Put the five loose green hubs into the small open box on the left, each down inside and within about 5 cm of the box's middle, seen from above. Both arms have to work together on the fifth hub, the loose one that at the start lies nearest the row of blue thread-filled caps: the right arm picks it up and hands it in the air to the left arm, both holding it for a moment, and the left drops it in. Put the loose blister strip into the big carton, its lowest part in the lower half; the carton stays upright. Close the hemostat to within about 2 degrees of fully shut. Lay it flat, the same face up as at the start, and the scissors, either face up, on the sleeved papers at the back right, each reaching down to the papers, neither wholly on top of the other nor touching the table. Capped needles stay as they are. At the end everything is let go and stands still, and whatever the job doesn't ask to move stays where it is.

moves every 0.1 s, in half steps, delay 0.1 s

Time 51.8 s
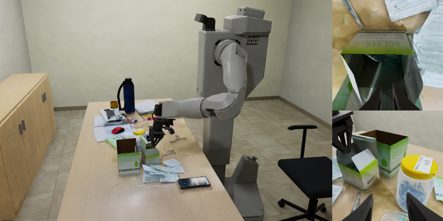C520 R487685690439517423422500562041e612666790 L483690635480598498534505406014e572611565

L542472503495488510500
L562506503489484513540
L582534507486478515540
L601564513486474515540
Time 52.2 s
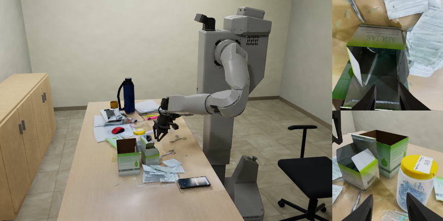C520 R487685690439517423422500562041e612666790 L492686635470595487546502411047e578609564

L605576517484470516540
L585584517486472517531e537566528
L564588523490476515516e530574537
L538586516493482511500e520566534
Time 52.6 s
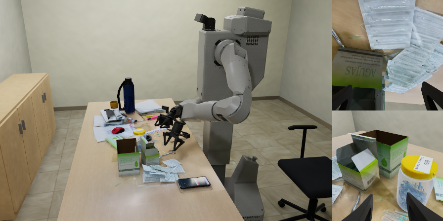C520 R487685690439517423422500562041e612666790 L506698637463589473560500420087e584615566

L529584509496488504500
L519560506
L504536500
L498518498
